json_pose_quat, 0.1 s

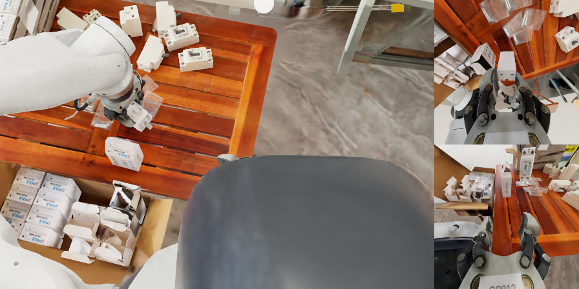R 314 110 78, 8 97 -21, 100 -9 0, 62. L 398 296 148, 5 -5 -100, 90 -44 7, 34. Camera 31 43 1138, 31 7 -95, 21 -98 0
{"right": {"position": [0.314, 0.110, 0.078], "rotation": [0.425, -0.574, -0.526, -0.462], "gripper": 0.062}, "left": {"position": [0.398, 0.296, 0.148], "rotation": [0.035, 0.847, 0.530, 0.005], "gripper": 0.034}}

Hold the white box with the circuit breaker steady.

{"right": {"position": [0.317, 0.146, 0.069], "rotation": [0.424, -0.573, -0.526, -0.463]}, "left": {"position": [0.394, 0.299, 0.153], "rotation": [0.023, 0.822, 0.569, 0.004], "gripper": 0.000}}
